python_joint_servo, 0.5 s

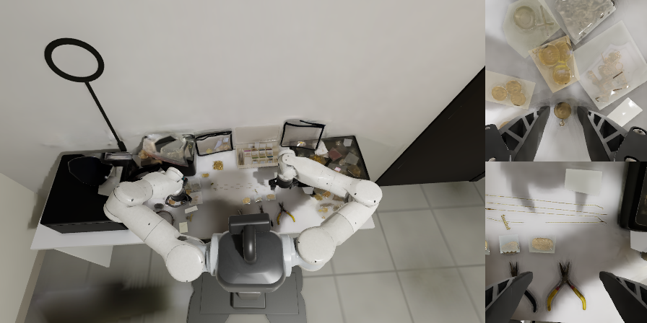R joints -3 -33 -7 -111 166 40 -79, 358 -188 117, 0 0 -100, 9 -100 0, 79. L joints 152 42 -108 -96 -107 40 -3, 371 332 17, -1 -2 -100, -49 -87 2, 33. Camera -174 21 1326, 51 -2 -86, -6 -100 -2
right.servo_j([-0.044, -0.581, -0.131, -1.935, 2.903, 0.700, -1.371])
right.gripper.move(0.079)
left.servo_j([2.646, 0.735, -1.890, -1.667, -1.862, 0.700, -0.053])
left.gripper.move(0.033)

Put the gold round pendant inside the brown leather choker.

right.gripper.move(0.080)
left.servo_j([2.668, 0.743, -1.891, -1.653, -1.865, 0.687, -0.052])
left.gripper.move(0.032)
